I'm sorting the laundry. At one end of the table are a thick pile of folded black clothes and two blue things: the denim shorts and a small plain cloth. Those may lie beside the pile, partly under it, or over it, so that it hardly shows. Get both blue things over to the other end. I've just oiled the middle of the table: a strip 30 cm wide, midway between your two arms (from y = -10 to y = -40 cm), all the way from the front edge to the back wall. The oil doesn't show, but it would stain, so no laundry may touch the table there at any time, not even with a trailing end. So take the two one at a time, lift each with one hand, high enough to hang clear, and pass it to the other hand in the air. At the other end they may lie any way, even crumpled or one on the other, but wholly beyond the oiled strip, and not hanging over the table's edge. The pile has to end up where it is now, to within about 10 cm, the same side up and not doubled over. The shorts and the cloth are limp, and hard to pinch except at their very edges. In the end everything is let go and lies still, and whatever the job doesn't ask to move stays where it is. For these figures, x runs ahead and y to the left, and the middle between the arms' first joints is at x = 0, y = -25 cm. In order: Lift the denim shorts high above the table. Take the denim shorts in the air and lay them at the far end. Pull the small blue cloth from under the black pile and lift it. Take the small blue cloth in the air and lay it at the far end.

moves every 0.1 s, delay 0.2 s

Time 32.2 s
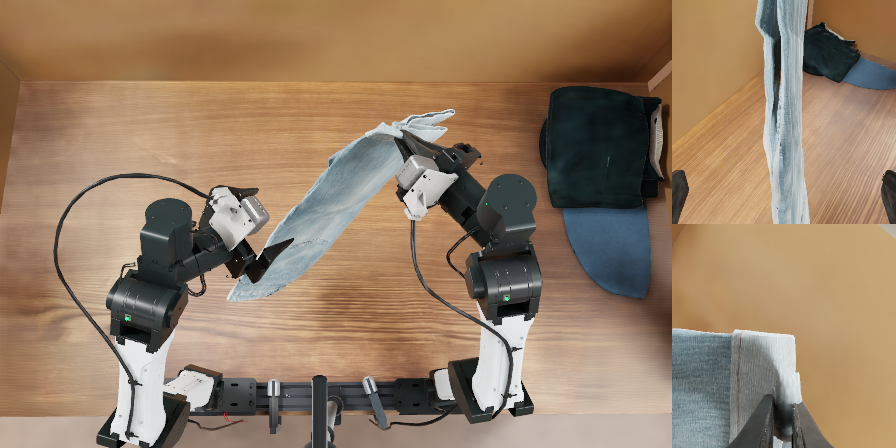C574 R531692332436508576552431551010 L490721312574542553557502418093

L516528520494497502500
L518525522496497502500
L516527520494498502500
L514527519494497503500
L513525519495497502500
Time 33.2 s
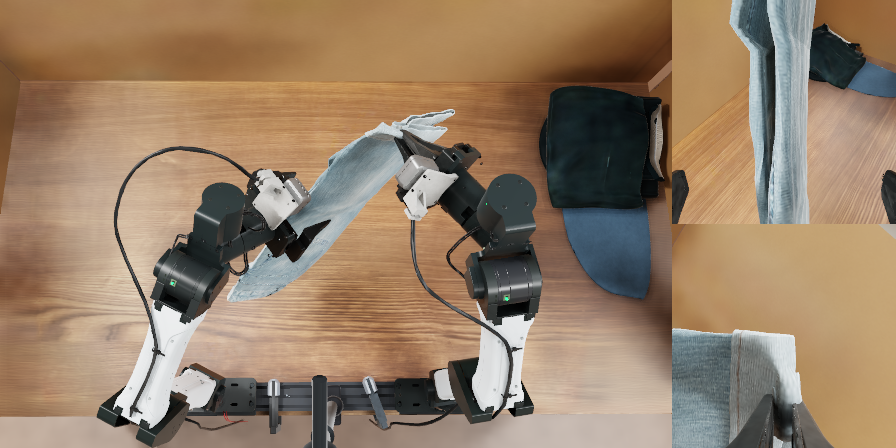C574 R531692332436508576552431551010 L501729320573543553558501419093

L508521512496499503500
L509522512495499503500
L507521511495499503500
L505520510495499502460
L504518509496499502460
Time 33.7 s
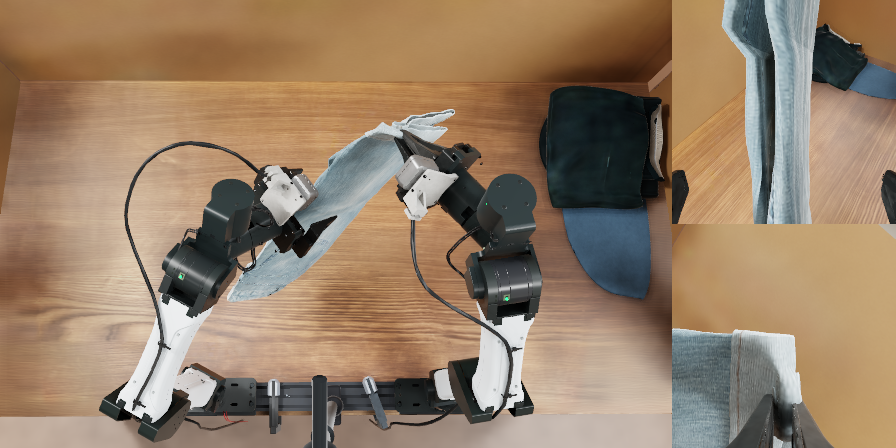C574 R531692332436508576552431551010 L503730322573543553559501419093

L503517508496499502460
L503517507496499503460
L503517507496499503460
L503515506496500502478
L502513505497500502488
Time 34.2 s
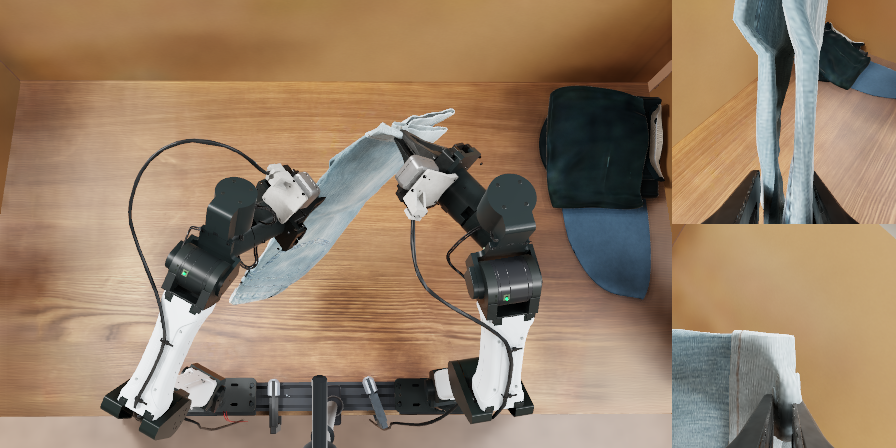C574 R531692332436509576551431551010 L504731323572543554559500419013

L502512504497500502490
R499498499 L501511503497500502490
R499497497 L501510503497500502490
R499496497 L501509502497500502490
R499496497 L501508502
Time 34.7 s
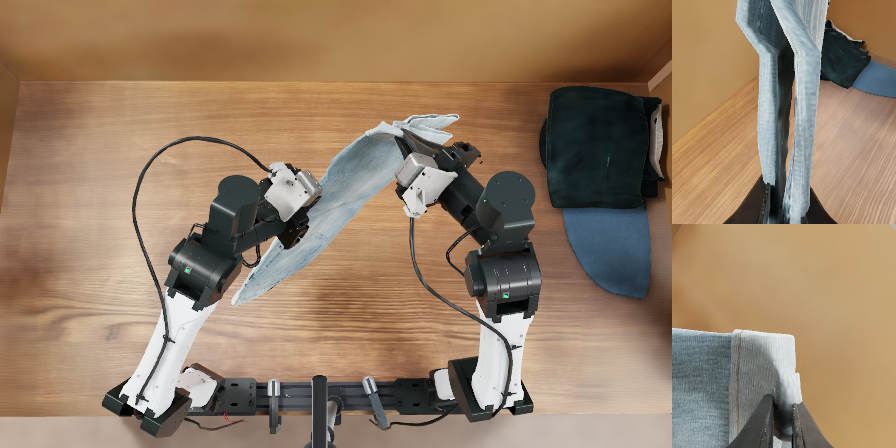C574 R531693333437510577551431551010 L504732324572544553559500419011

R499496496 L500507501
R499495496 L500506501
R499496496 L500506501
R499496496 L500506500
R499496496 L500504501
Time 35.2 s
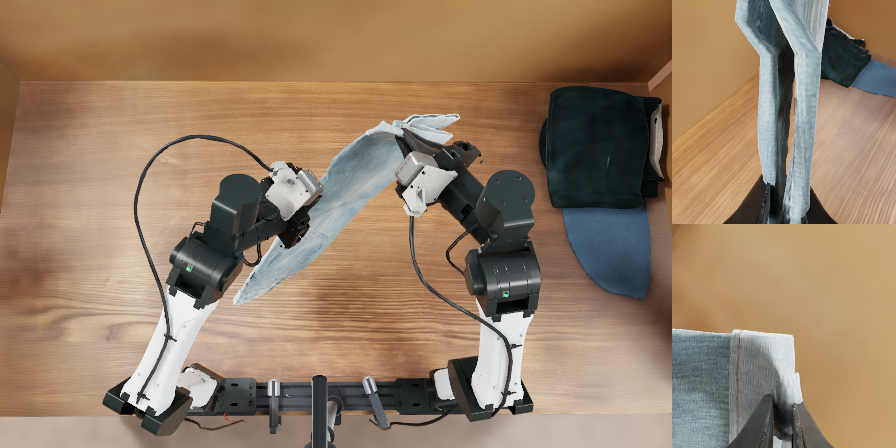C574 R531694333437510577551431551010 L504733324573544553559500419011

R499496496 L500504501
R499497496 L500504500
R499497496 L500503501
R499497496 L500504501
R499497496 L500503501
R499497496 L500504501
R499497496 L500503501
R499497496 L500503501
R500497496 L500503501
R500497496 L500503501
R500497496 L500503500
R500498496 L499503500
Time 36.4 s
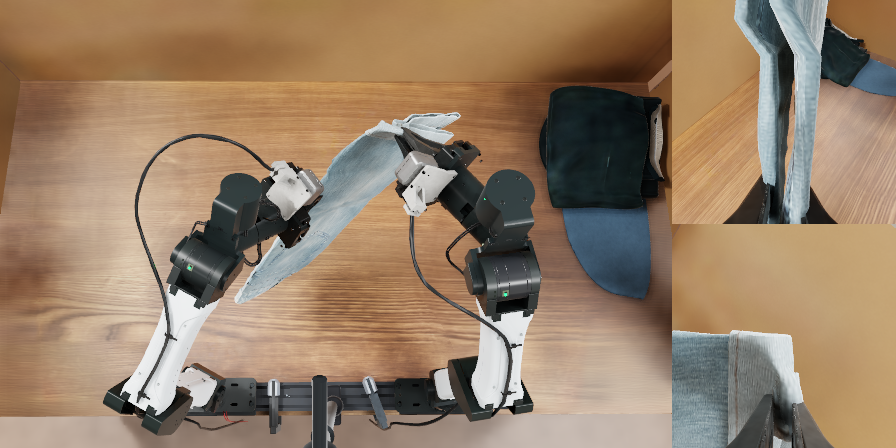C574 R531693333437510577551431551010 L505733324573544553559500419011

R500497496 L499503500
R500498497 L499503500
R500498497 L499503500
R500498497 L499503500
R500498498 L499503500
R500499498 L499503501
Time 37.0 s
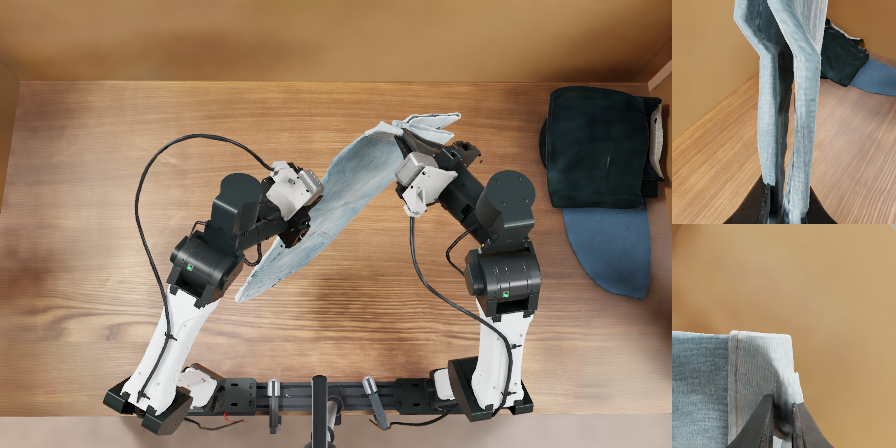C574 R531693333437510577551431551010 L505733324573544552558500419011

R500499498 L499503501
L499503501
L499503501
L499503501
L498504502
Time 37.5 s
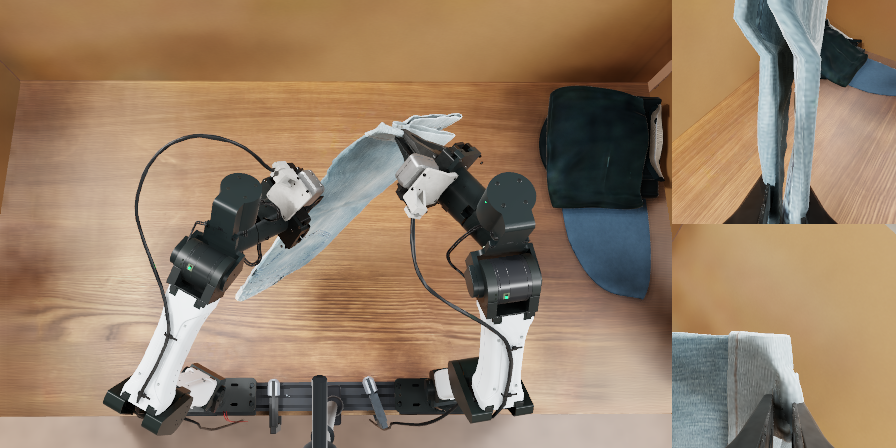C574 R531693332437509577551431551010 L505733324573544552558500418011

L498504502
L498504502
R500501502 L498504502
R500501502 L498504502
R500501502 L498504502
R500501502 L498504502
R500501502 L498504502
R500501502 L498504502
R500501502 L498504502
R500501502 L498504502
L498504502
R500501502 L498504502
R500501502 L498504502
R500501502 L498504502
R500501502 L498503502
R500501502 L498503502
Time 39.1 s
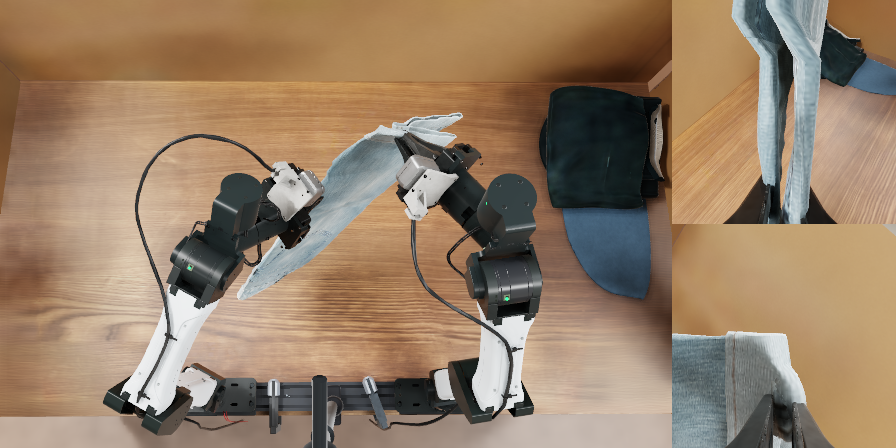C574 R531693332436509576552431551010 L505733324573544551558500418011

R500501502 L498503502
R500501502 L498502502
R500501502 L498502502
R500501502 L498502502
R500501502500501499526 L498502502
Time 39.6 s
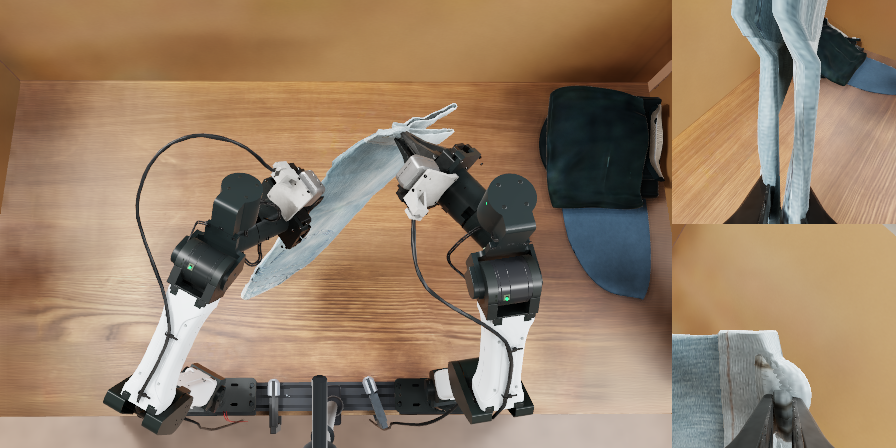C574 R531693332436509576552431551010 L505733324573545551558500418011

R500501502500501499526 L498502502
R502503503499501498518 L498499502
R503520515494503495500 L500474498508501494490
R502529526492503495500 L499461490512503492490
R502526527494504495500 L498464487509503493490
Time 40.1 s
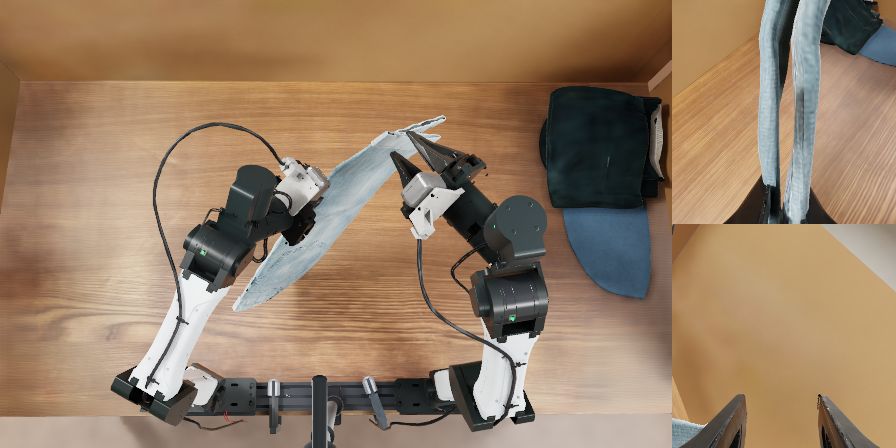C574 R530686326433502574553431549035 L505743328567554550561497421011

R502519520496503496500 L498472486507503494490
R503509511498503497500 L500480491505503496490
R503503504 L501490496502502498490
R503499501 L501498501
R502495498 L501502503
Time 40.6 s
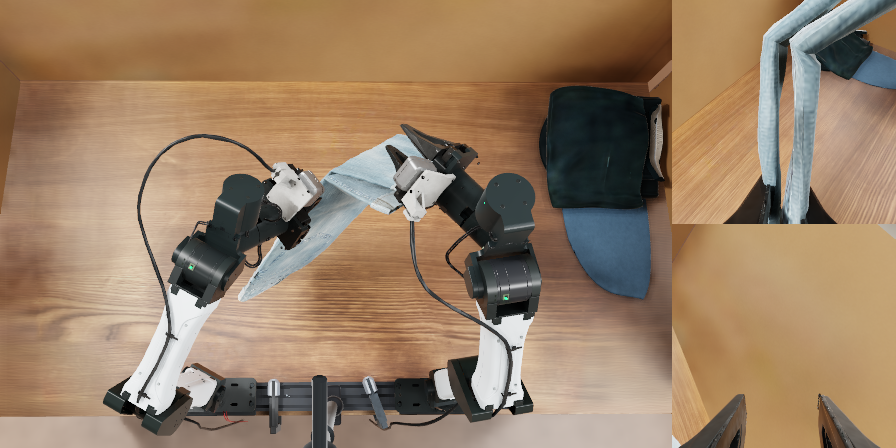C574 R530693332435510575550432553035 L504734323572546552559499419011

R502495496 L501504503
R501497497 L501504503
R501498498 L501504503
R501499498 L501504504
L501505503
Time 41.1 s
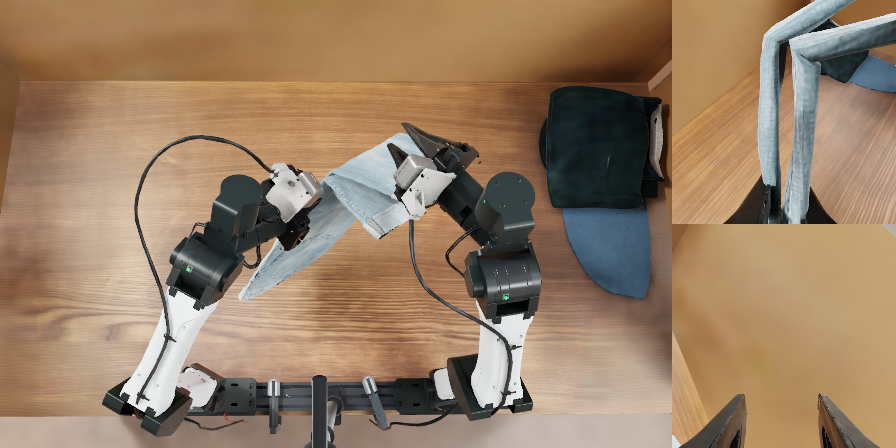C574 R530692332435509576551431551035 L504734323572546552559499419011

L501504502
L500502501
L499502501
L499502501
hold
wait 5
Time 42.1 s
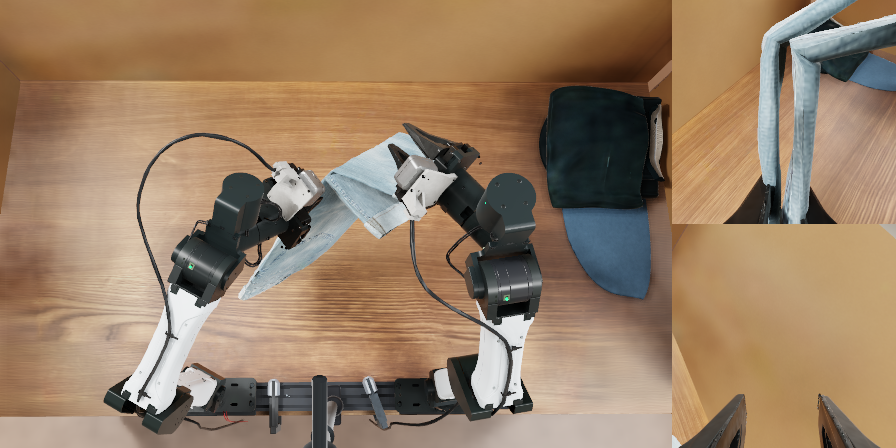C574 R530692332436509576551431551035 L505734324572546551559499419011

hold
hold
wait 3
R502504503499501501500 L496501502500498499491
R505507506497502502500 L491500504499496499491
R512515512494506503500 L480499508499492498491
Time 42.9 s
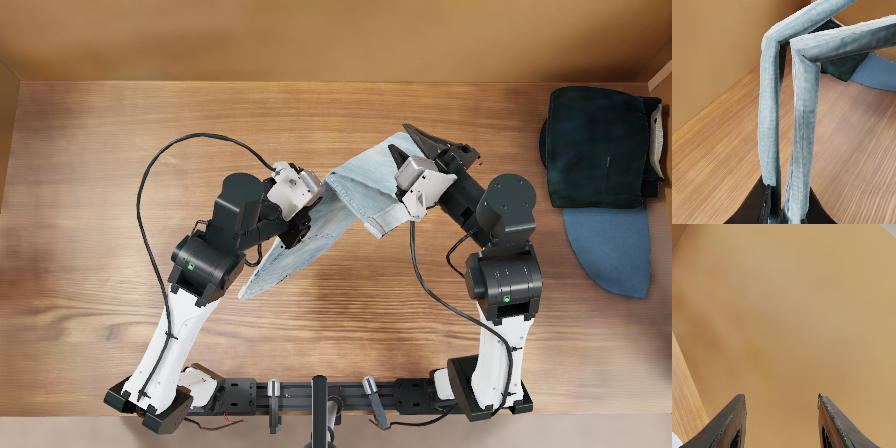C574 R531693332436509576551431552035 L505735324572547552559499419011

R518520517491508505500 L470496512499488497491
R522525521489510506500 L462494514498484495491
R524527523488512507500 L458490512499483494491
R522524521489511506500 L461486508500484494491
R523523520489512506500 L461485507501484494491
